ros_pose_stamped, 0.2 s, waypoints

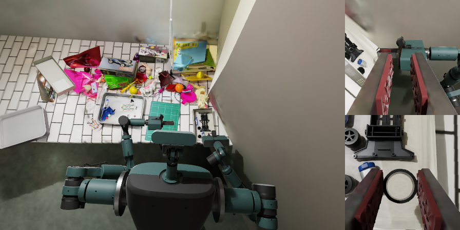R 374 -256 71, 56 6 -82, 10 -99 0, 22. L 394 14 216, 8 -99 -12, -57 -14 81, 12. Camera 46 1 1324, 34 1 -94, 6 -100 1
right_pose: {position: {x: 0.3739, y: -0.2559, z: 0.0715}, orientation: {x: -0.954, y: -0.049, z: -0.296, w: 0.015}}
right_gripper: {position: 0.0216}
left_pose: {position: {x: 0.3942, y: 0.0141, z: 0.2159}, orientation: {x: 0.721, y: -0.196, z: 0.226, w: 0.625}}
left_gripper: {position: 0.0119}

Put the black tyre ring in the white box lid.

right_pose: {position: {x: 0.3739, y: -0.2559, z: 0.0615}, orientation: {x: -0.954, y: -0.047, z: -0.296, w: 0.015}}
right_gripper: {position: 0.0000}
left_pose: {position: {x: 0.3942, y: 0.0140, z: 0.2160}, orientation: {x: 0.722, y: -0.197, z: 0.224, w: 0.625}}
left_gripper: {position: 0.0103}
